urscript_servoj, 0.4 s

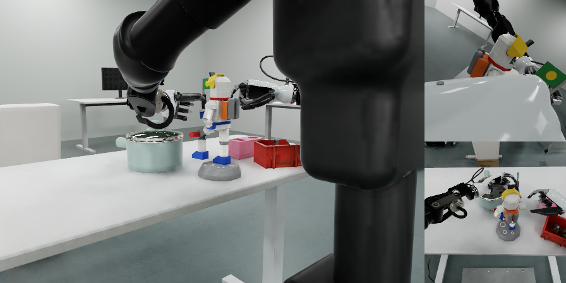R joints 31 -41 30 86 -81 -24 27, 402 -108 194, -12 99 -11, 85 16 50, 44, tips -68 127 182, -65 184 195, -65 125 142, -84 131 131, -103 137 119. L joints -60 7 -20 -40 34 -16 -19, 499 -59 206, -19 -96 22, 97 -22 -10, 13, tips 38 118 194, 42 166 209, 46 124 155, 66 127 146, 87 134 139. Camera -271 556 254, 75 -64 -18, -65 -76 0
servoj([0.5377, -0.7192, 0.5299, 1.5001, -1.4168, -0.4129, 0.4748]) # right
rq_move(129) # right
set_thumb([-0.068, 0.127, 0.182]) # right
set_index([-0.065, 0.184, 0.195]) # right
set_middle([-0.065, 0.125, 0.142]) # right
set_ring([-0.084, 0.131, 0.131]) # right
set_little([-0.103, 0.137, 0.119]) # right
servoj([-1.0546, 0.1143, -0.3491, -0.6941, 0.5918, -0.2835, -0.3254]) # left
rq_move(220) # left
set_thumb([0.038, 0.118, 0.194]) # left
set_index([0.042, 0.166, 0.209]) # left
set_middle([0.046, 0.124, 0.155]) # left
set_ring([0.066, 0.127, 0.146]) # left
set_little([0.087, 0.134, 0.139]) # left

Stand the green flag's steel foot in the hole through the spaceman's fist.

servoj([0.4541, -0.8521, 0.5855, 1.6762, -1.3996, -0.5725, 0.2158]) # right
rq_move(113) # right
set_thumb([-0.068, 0.128, 0.182]) # right
servoj([-1.0532, 0.1212, -0.3487, -0.6828, 0.5935, -0.3009, -0.3367]) # left
rq_move(157) # left
set_thumb([0.038, 0.113, 0.195]) # left
set_index([0.041, 0.176, 0.210]) # left
set_middle([0.045, 0.124, 0.155]) # left
